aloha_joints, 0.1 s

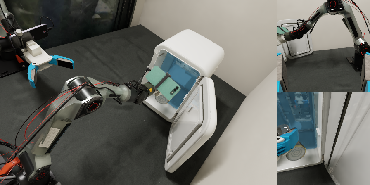R joints -7 117 -79 -15 -22 151, 656 -222 195, 92 22 -32, 23 -97 1, 39. L joints 1 71 -23 3 -45 142, 141 -69 230, 30 -95 2, -95 -30 -11, 157. Camera 13 -653 786, 52 50 -69, 83 -50 27
[0.013, 1.241, -0.407, 0.051, -0.788, 2.470, 1.00, -0.115, 2.033, -1.374, -0.254, -0.386, 2.628, 0.25]

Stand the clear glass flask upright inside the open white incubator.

[0.013, 1.241, -0.407, 0.051, -0.788, 2.470, 1.00, -0.101, 2.108, -1.466, -0.226, -0.342, 2.618, 0.14]
